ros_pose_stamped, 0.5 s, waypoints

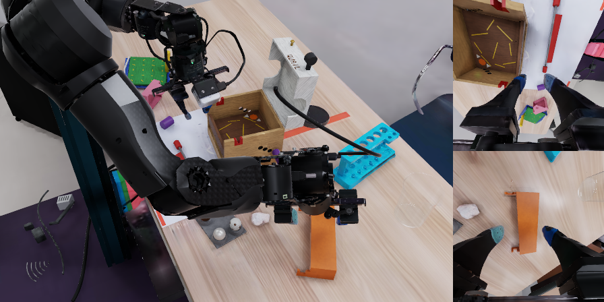R 343 -272 65, 31 12 -94, 82 -53 20, 71. L 234 43 113, 3 -13 -99, -100 -3 -3, 32. Camera -18 -644 771, 29 62 -73, 91 -43 0
right_pose: {position: {x: 0.3430, y: -0.2717, z: 0.0650}, orientation: {x: 0.859, y: 0.483, z: 0.167, w: 0.023}}
right_gripper: {position: 0.0706}
left_pose: {position: {x: 0.2343, y: 0.0430, z: 0.1133}, orientation: {x: 0.716, y: -0.695, z: 0.059, w: 0.036}}
left_gripper: {position: 0.0323}

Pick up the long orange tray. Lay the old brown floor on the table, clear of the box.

right_pose: {position: {x: 0.3471, y: -0.2741, z: 0.0628}, orientation: {x: 0.860, y: 0.482, z: 0.164, w: 0.027}}
right_gripper: {position: 0.0715}
left_pose: {position: {x: 0.2634, y: 0.0193, z: 0.1157}, orientation: {x: 0.671, y: -0.741, z: 0.016, w: 0.008}}
left_gripper: {position: 0.0322}
